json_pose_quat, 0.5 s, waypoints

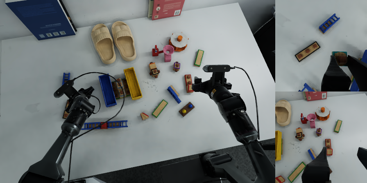R 330 -309 216, 67 -12 -74, -17 -99 1, 67. L 392 223 115, 48 25 -84, 55 -83 6, 30. Camera 118 13 930, 29 -6 -96, -19 -98 0
{"right": {"position": [0.330, -0.309, 0.216], "rotation": [0.034, 0.929, -0.079, 0.361], "gripper": 0.067}, "left": {"position": [0.392, 0.223, 0.115], "rotation": [0.051, -0.917, -0.283, -0.277], "gripper": 0.030}}

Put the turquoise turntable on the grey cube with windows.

{"right": {"rotation": [0.035, 0.929, -0.079, 0.361], "gripper": 0.068}, "left": {"position": [0.417, 0.142, 0.127], "rotation": [0.028, -0.944, -0.179, -0.276], "gripper": 0.017}}
